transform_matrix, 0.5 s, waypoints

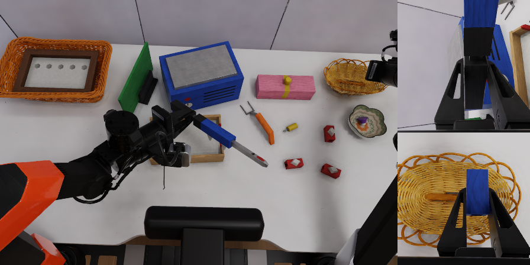R 527 -473 87, 67 -7 -74, -10 -100 0, 20. L 327 31 150, 65 -71 -27, -40 -3 -91, 22. Camera 18 8 744, 41 0 -91, 4 -100 2
right matrix: 0.736 -0.099 0.670 0.527 -0.071 -0.995 -0.069 -0.473 0.673 0.003 -0.740 0.087; gripper: 0.020
left matrix: -0.644 -0.404 0.650 0.327 -0.702 -0.027 -0.712 0.031 0.305 -0.914 -0.266 0.150; gripper: 0.022

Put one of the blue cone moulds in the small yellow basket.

right matrix: 0.744 -0.090 0.663 0.526 -0.070 -0.996 -0.057 -0.473 0.665 -0.005 -0.747 0.057; gripper: 0.000
left gripper: 0.000
